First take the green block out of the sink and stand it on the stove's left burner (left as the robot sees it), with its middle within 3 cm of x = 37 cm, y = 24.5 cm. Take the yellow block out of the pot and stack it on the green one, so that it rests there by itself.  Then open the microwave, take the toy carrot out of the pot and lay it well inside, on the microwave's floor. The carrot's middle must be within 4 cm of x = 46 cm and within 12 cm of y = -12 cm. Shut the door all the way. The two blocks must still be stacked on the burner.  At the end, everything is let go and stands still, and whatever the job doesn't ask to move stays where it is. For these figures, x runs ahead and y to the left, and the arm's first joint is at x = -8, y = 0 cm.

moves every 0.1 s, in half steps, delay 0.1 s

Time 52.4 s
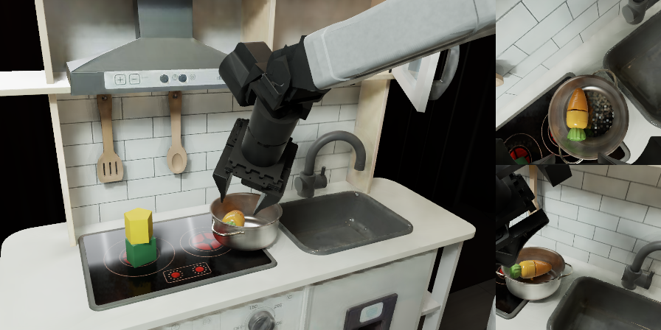C523 R500578397486579560594530482050

R494530555
R493530551504502502500
R489528546
R486516535504498502500
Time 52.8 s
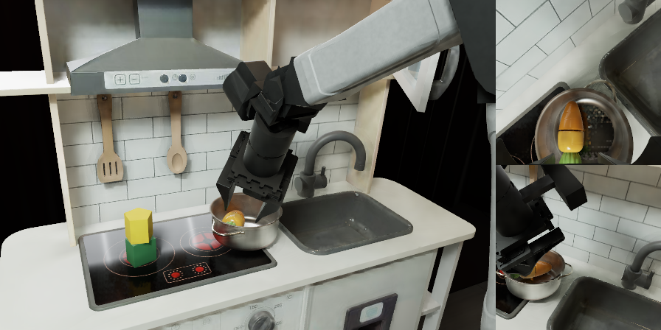C523 R501585404489579560593529478050

R488514528
R489510527503498500500
R489512524
R489512521501498499500
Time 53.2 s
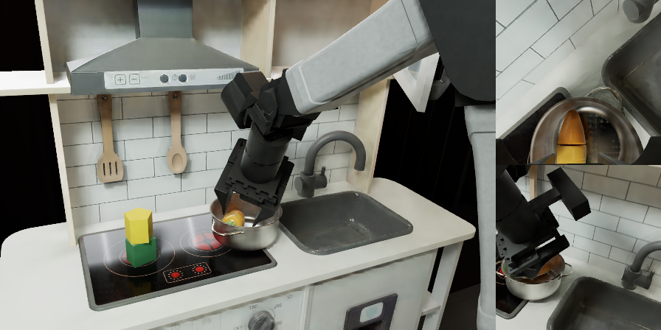C523 R501589408489580560593530477050

R492512518
R492510518
R492508518500498500500
R492508518
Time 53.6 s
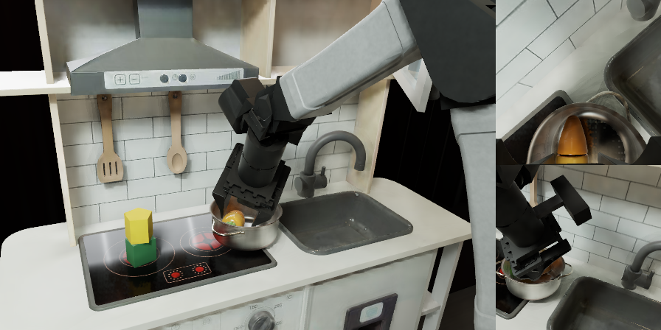C523 R500592410490580559593529476050

R492504515
R494502508
R496500504
R496498504
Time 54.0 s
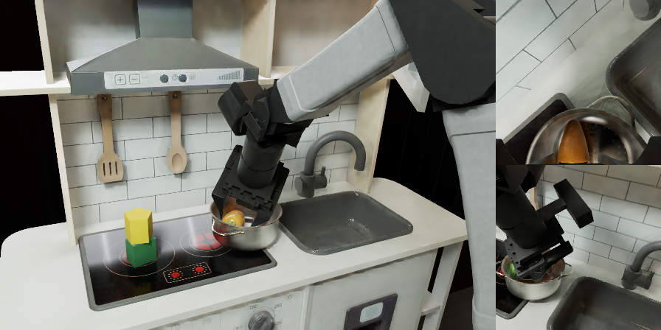C523 R499593411490580559593529476050

R496498504
R496498504
R496498504
R496498504
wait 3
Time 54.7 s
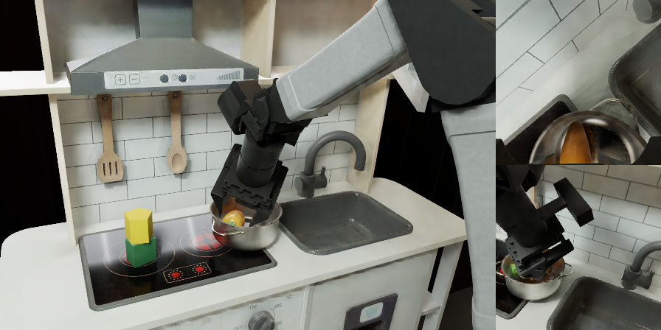C523 R499592412489580559593529477050

hold
R499500499499500499460
R500500500499500499460
R500500497499500499465
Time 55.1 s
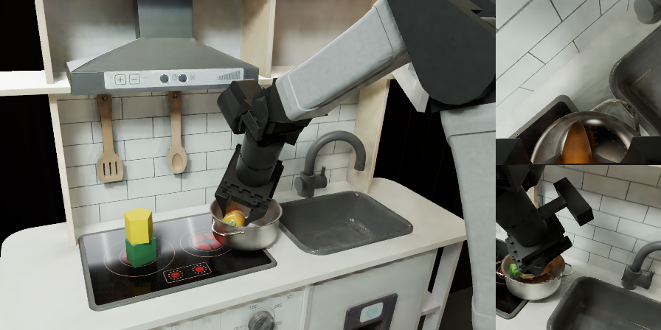C523 R499592412489580559593529478034

R503502494499500499468
R503502494499500499468
R503502494499500499468
R516488491503502497490
R532474487509506497490
R537468487510510499490
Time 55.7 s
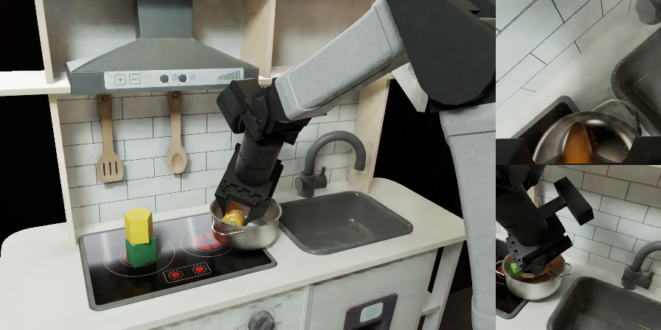C523 R499592412489580559593530478032

R539460488513512499490
R534452498516512502490
R533448500515514505490
R533448497514516503490
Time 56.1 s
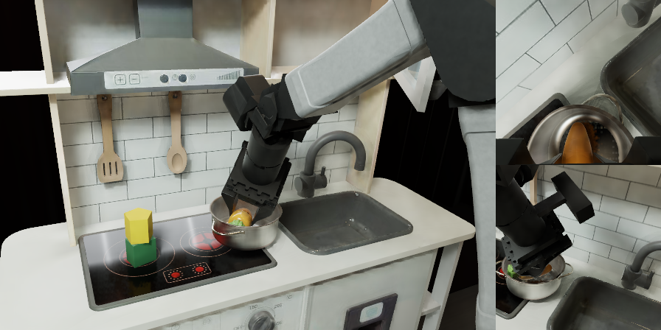C523 R502589409490579561593529477032

R533448497515518505490
R536448494513520505490
R540452490510520505490
R541448491510522505490
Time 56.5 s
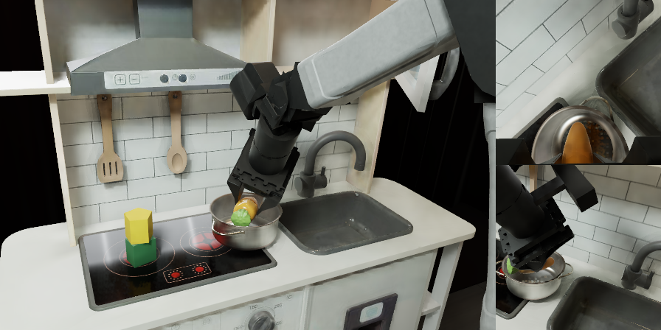C523 R504583409491575566591533475032

R547448489510526505490
R557436490514532509490
R564424492517538512490
R572408495522542515490
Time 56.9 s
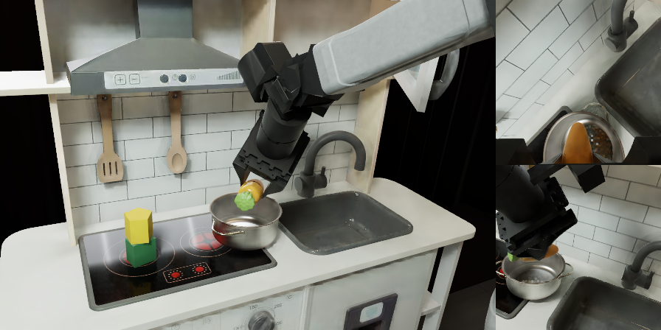C523 R507574409493570571587539471032

R574398499526544519490
R571386502530544521490
R568376508530544524490
R568378508530544524490
